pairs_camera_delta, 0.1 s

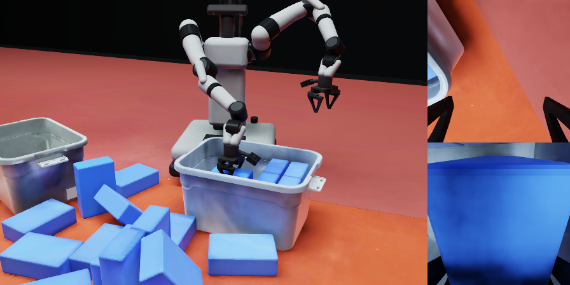R 64 131 1571, 0 94 34, -43 31 -85, 67. L 451 -143 1733, 0 94 34, 76 -22 61, 89. Base. Camera 875, 0 -94 -34

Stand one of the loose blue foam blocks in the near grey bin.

R: position x=-2 y=+6 z=+1 rotation rx=-0.3 ry=-0.3 rz=+0.4 grip=-41 | L: position x=+0 y=+0 z=+0 rotation rx=+0.1 ry=+0.0 rz=+0.1 grip=-1 | base forward=+0 left=+0 turn_left=+0.0
